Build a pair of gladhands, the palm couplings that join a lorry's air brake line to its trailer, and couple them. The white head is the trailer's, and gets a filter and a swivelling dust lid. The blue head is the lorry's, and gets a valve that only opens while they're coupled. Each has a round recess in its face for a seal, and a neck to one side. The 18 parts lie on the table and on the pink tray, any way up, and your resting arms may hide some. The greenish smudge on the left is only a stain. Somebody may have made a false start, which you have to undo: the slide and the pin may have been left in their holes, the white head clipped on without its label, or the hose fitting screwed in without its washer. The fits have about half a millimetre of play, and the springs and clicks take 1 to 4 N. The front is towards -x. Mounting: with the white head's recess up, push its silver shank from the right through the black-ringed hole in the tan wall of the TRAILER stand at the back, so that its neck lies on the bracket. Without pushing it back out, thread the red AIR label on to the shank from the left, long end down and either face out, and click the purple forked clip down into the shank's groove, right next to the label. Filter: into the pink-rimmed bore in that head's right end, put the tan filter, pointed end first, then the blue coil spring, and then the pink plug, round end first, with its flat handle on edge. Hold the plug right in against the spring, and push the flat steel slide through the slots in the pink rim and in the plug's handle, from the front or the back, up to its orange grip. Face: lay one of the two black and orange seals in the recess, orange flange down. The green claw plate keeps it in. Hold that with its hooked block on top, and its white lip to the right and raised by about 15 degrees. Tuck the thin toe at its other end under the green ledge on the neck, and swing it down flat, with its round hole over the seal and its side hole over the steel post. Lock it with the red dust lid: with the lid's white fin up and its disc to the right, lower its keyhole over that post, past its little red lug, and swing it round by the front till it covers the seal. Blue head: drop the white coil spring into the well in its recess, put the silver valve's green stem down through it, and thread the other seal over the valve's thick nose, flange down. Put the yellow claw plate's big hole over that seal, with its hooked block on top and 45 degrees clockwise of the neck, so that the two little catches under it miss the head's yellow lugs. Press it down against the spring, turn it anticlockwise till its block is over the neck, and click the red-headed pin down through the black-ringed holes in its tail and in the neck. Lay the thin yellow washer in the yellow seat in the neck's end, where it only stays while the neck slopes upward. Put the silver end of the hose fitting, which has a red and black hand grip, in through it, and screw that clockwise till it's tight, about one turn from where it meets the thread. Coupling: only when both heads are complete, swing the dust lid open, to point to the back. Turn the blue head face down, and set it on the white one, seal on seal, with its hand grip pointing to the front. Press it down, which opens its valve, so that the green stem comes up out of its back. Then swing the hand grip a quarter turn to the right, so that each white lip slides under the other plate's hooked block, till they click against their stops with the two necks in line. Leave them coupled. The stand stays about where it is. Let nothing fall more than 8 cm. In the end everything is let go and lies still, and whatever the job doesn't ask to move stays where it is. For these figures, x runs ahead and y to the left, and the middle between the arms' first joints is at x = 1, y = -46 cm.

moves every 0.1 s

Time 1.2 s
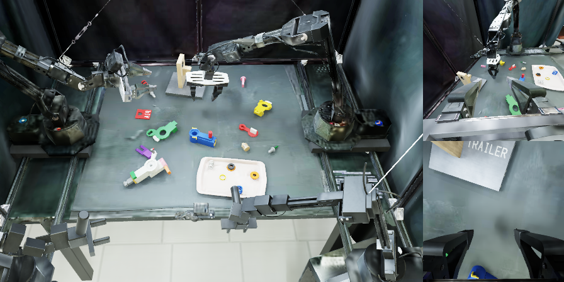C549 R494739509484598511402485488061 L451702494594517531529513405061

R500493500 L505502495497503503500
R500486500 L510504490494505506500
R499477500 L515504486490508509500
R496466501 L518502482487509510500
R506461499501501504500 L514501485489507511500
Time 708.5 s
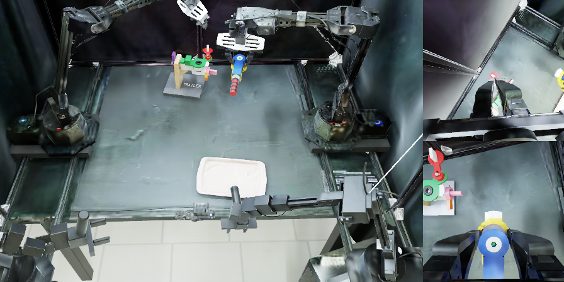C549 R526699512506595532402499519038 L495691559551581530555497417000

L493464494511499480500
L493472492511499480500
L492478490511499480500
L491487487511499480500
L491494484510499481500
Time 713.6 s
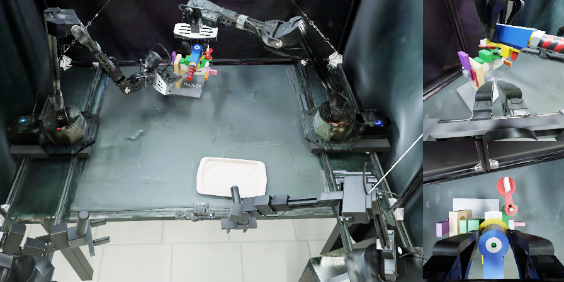C549 R489710541505596526402500517038 L471728530581521554556497417000

R503495502 L499505499
R503495503 L499502499
R503494503
R503495502
R503494503
R503494502
R503495503
R503495503
R503494503
R503495503
R503494503
R503495502
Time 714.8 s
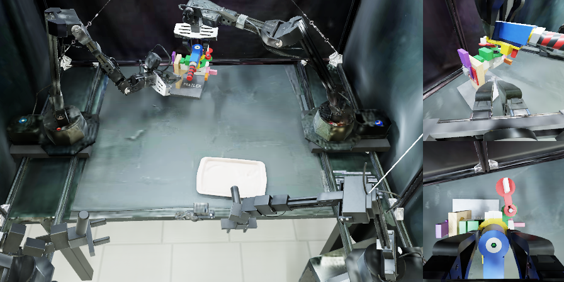C549 R489710542505596526402500518038 L470729530581522554556497417000

R502495500
R500495499
R500492500
R500492500
R500492500
R500492500
R500492500
R500492500
R500492500
R500492500
R500492499
R500492500
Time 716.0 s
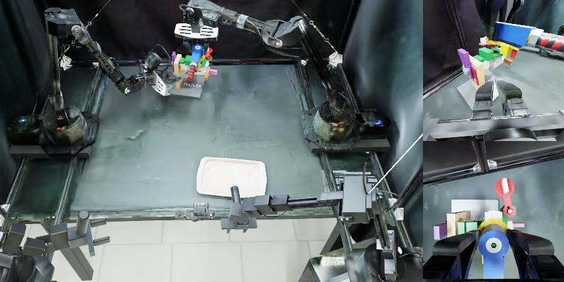C549 R490710542505596526402501518038 L470729530581522554556497417000

R500493500
R500495500
R500496500
R500496500
R500499500
R501502501498500501490
R501503501
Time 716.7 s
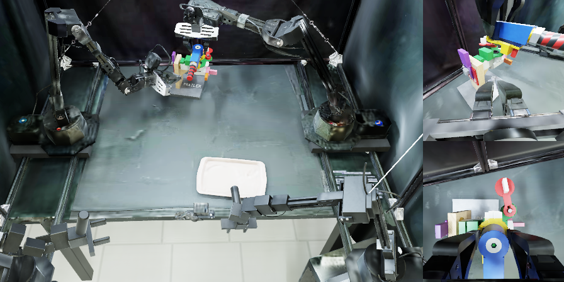C549 R490710542504597525402499518038 L470729530581522554556497417000

R501505501
R501507502498500500490
R500505500
R500506501498500500490
R501509501497500499490
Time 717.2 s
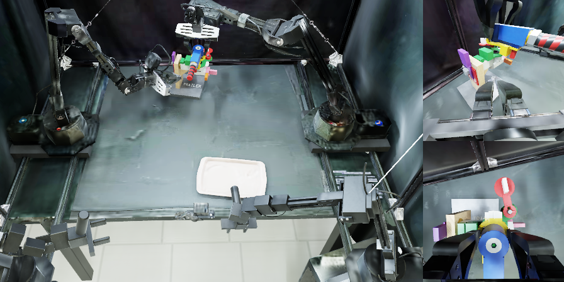C549 R490711542503597523402499519038 L470729530581522554556497417000

R501509501
R500508500
R500507500
R500507500
R500508500
R500508500
R499507500
R499507499
R500508500
R499507500
R499507500
R499507500
R499508500
R499508500
R499508500
R499508500
R499508500
R499507500
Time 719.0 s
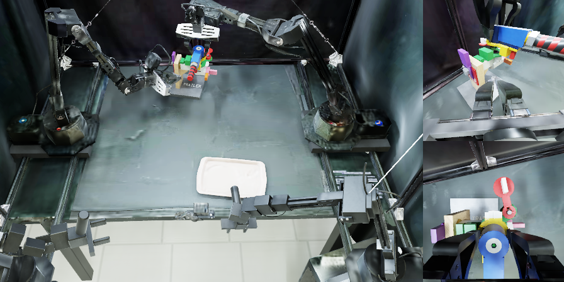C549 R490712542504598521402500519038 L470729530581522554556497417000

R500504500
hold
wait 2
R499503500
R499505500498499501490
R499506500
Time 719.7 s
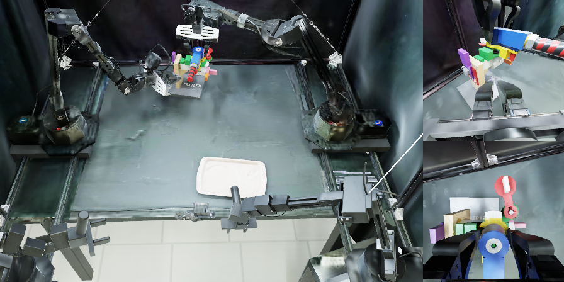C549 R490713542503598520402499518038 L470729530581522554556497417000

R500507500497500500490
R501507500
R501508500
R501506499
R501507500
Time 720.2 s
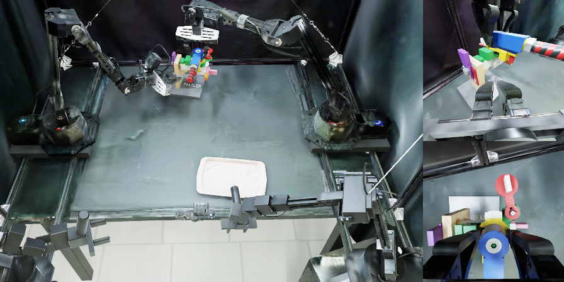C549 R490715543503598518402499519038 L470729530581522554556497417000

R501508500
R501507499
R501508499
R501508499
R501506499
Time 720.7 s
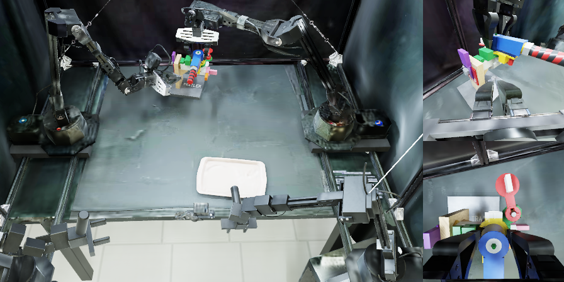C549 R490717543503598518402500518038 L470729530581522554556497417000

R501505499
R501504499
R501503499
R501503499
R501502499
R501503499
R501502499
R501502499
R501502499
R501502499
R501502499
R501502499
R501502499
R501502499
R501502499
R501502499
R501502499
R501502499499493500490
R501503499498487500490
R500503499498483499490
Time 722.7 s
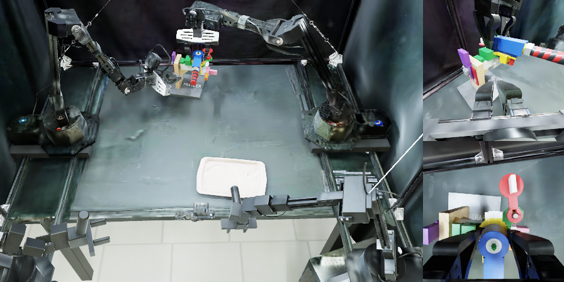C549 R490717543501598518400499508038 L470729530581522554556497417000

R500503500498482499490
R500502500499482500490
R500502500499483500490
R499503499500483500490
R499503499500482500490
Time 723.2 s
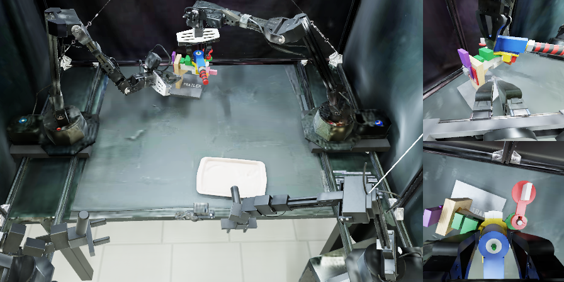C549 R489717543497599517402500482038 L470729530581522554556497417000

R499502499500482500490
R499502500499482500490
R500503499499489500490
R500503499499496500490
R500503500
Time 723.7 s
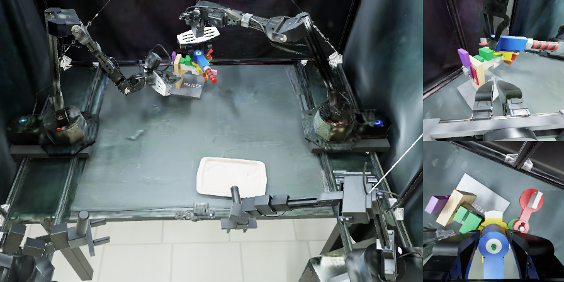C549 R489717543493598516407500462038 L470729530581522554556497417000

R500502499
R500502499
R500502499
R500503499
R500502499
R500502499
R500502499
R500502500
R500502500
R500503500
R500503500
R500503500
R500503500
R500503500
R500503499499493499490
R501503499499487499490
R500502499499483499490
R500502499499483500490
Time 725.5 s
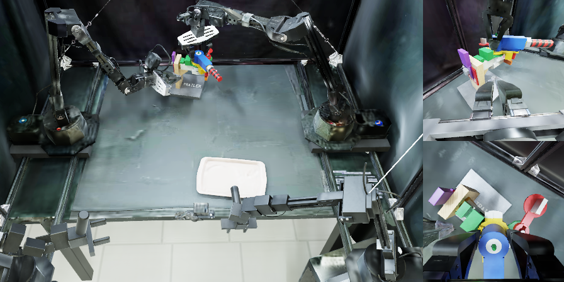C549 R489717543491599514415500447038 L470729530581522554556497417000

R500502499500483500490
R500502499500483500490
R500502499500482500490
R500502499499482500490
R500502499499482499490
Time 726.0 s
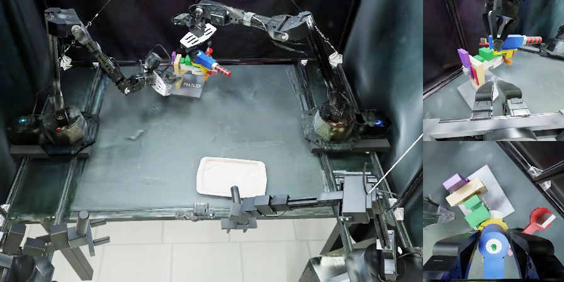C549 R488717542487599512434500425038 L470729530581522554556497417000

R500502499500483499490
R500502499500483500490
R500502499499483500490
R500502499499482500490
R500503499499483499490
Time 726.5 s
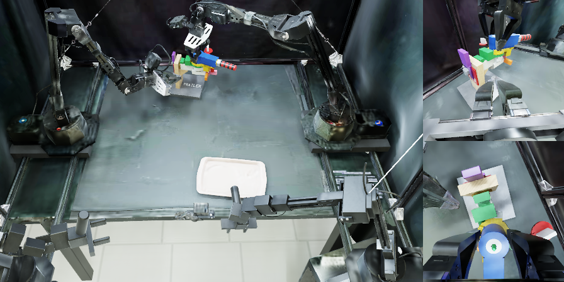C549 R488717542485599508455501411038 L470729530581522554556497417000

R500502499500482499490
R500502499500482499490
R499502499499483500490
R500502499499483500490
R499502500499489500490
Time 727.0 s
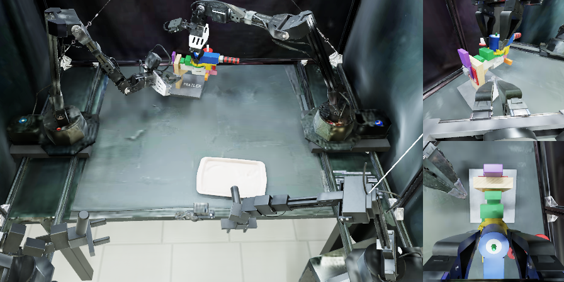C549 R488717541483598504483501401038 L470729530581522554556497417000

R500502500499496500490
hold
R500502500
R500502500
hold
R499502500
R500502500
R499502499
R500502500
R499502500
R499502500
R499502500
R499502499
R499502499
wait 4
R500502501500500499523
R499501499500499499523
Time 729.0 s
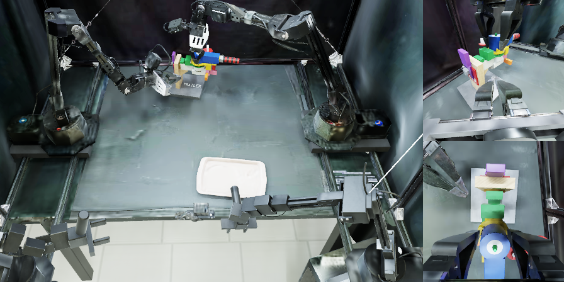C549 R488718542484599503486501401048 L470729530581522554556497417000

R500502500500500500519
R499498499
R499498499
R500498499
R500498499
R500498499
R500498499
R500498499
R500498499
R500498499
R500498499
R500498499
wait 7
R500491499
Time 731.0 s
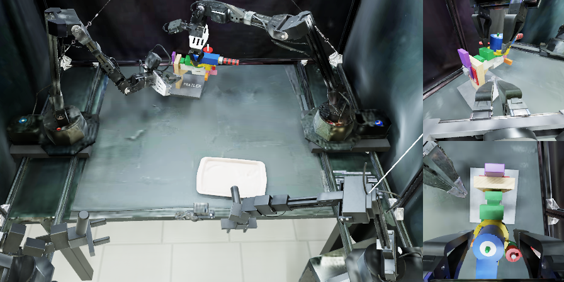C549 R488718542484599503486500401059 L470729530581522554556497417000

R501485500
R500479500
R498474502
R497472501
R497472501
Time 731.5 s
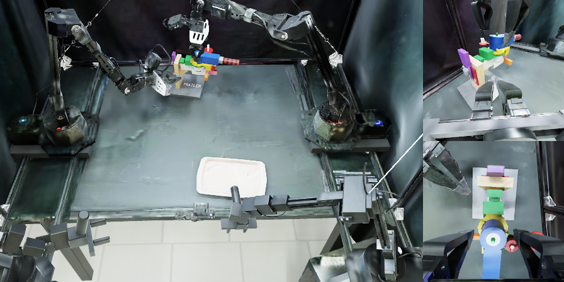C549 R488712541485599502486500401059 L470729530581522554556497417000

R497474501
R497476501
R511474495500500500500
R524471488499500498500
R533473482
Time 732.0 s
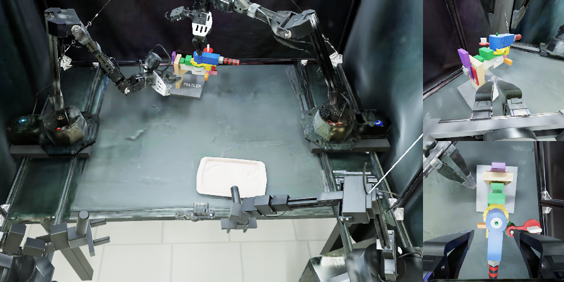C549 R493704539487599501486499401059 L470729530581522554556497417000

R534477483
R529485485
R523489489
R518491492
R515492494501500502500
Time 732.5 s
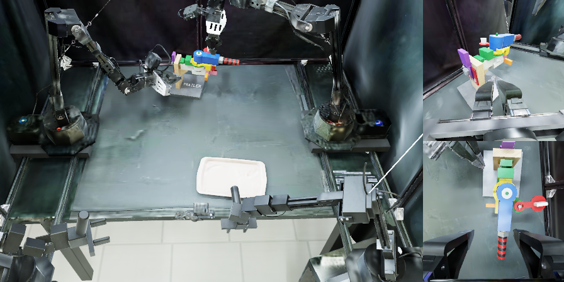C549 R503699533487599501485499401059 L470729530581522554556497417000

R512492495
R510494496
R508495497
R508495498501499501500
R507495498
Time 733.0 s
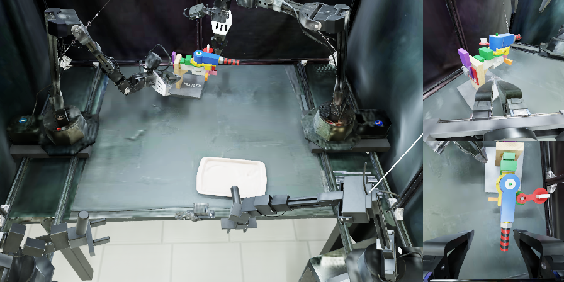C549 R508697530485599502485500401059 L470729530581522554556497417000

R507495498
R505496499501500501500
R503498501
R501498502
hold
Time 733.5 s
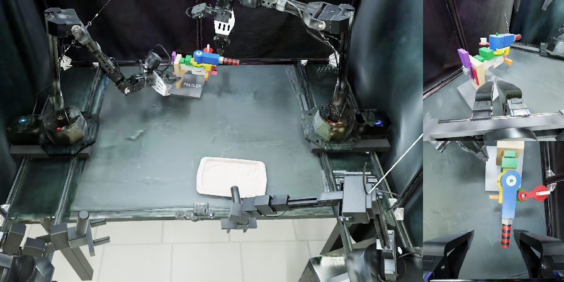C549 R509696529484599502485500401059 L470729530581522554556497417000

R500499502
R500498502
R500498502
R500498502
R500498502
R500498502
R500498502
R501499502
R500499502
hold
L498495495
L494490489
L487479481500501500540
L481471477500501500540
L477468477500501500540
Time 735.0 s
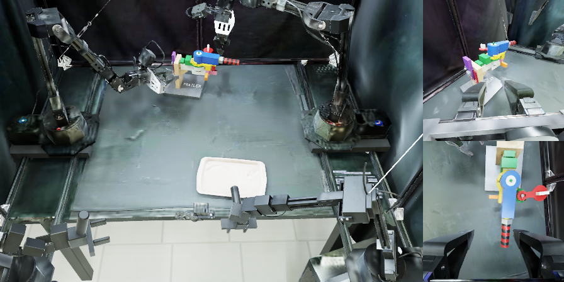C549 R510696529484599503485500401059 L466720524581521554556497417036

L477468478499500501530
L484481486499500501517
L492495493499500501507
L497503498
L499504499
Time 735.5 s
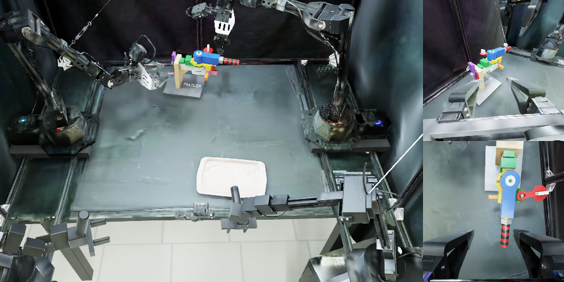C549 R510696529484599503485500401059 L461713520581521554556496417059

L499504500
L499504499
L500504499
L500504499
L500504499
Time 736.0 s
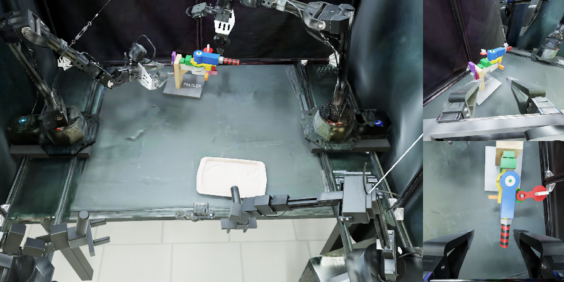C549 R510696530484599503485501401059 L461713520581521554556496417059

L500503499
L500503499
L500504499
L500504499
L500504499
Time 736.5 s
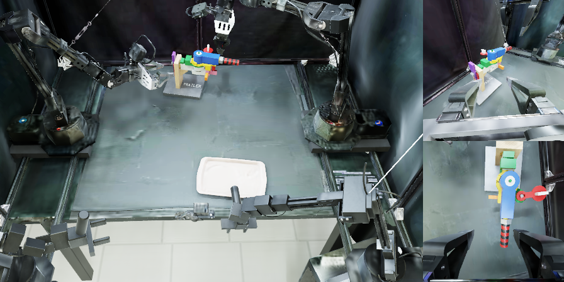C549 R510696530484599503485501401059 L461713520581521554556496417059

L500504499
L500504499
L500503499
L500503500
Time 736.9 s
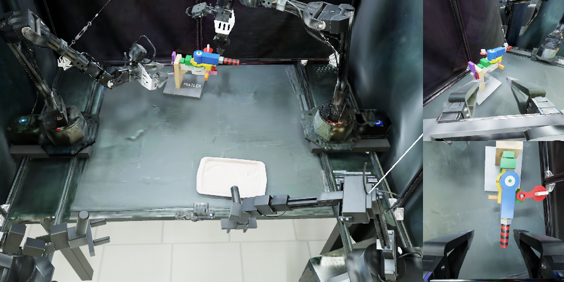C549 R510696530484599503485501401059 L461713520581521554556496417059

L500503500
L500502500
hold
hold
L500502500
done
